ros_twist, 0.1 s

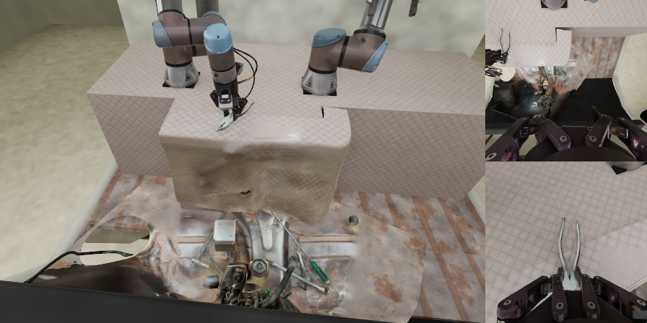R 286 -42 518, -17 7 -98, 40 92 0, 33. L 379 358 893, 46 2 -89, 1 100 3, 88. Camera 1117 82 1113, -71 -7 -70, -10 100 0

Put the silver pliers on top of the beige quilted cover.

right_twist: {linear: {x: 0.000, y: 0.000, z: 0.000}, angular: {x: 0.00, y: 0.02, z: 0.03}}
right_gripper: {position: 0.000}
left_twist: {linear: {x: 0.000, y: 0.000, z: 0.000}, angular: {x: 0.00, y: 0.00, z: 0.00}}
left_gripper: {position: 0.088}
